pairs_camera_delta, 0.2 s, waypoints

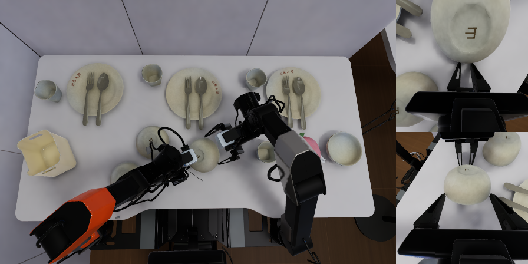R 53 57 801, -72 45 52, -41 -89 20, 94. L -40 109 834, 50 -5 87, 43 88 -20, 22. Camera 850, 2 -23 -97

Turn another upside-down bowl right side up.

R: position x=-17 y=+12 z=-9 rotation rx=-2.0 ry=-3.3 rz=-1.4 grip=-1 | L: position x=+9 y=-4 z=-3 rotation rx=+1.5 ry=+4.1 rz=+0.1 grip=-1
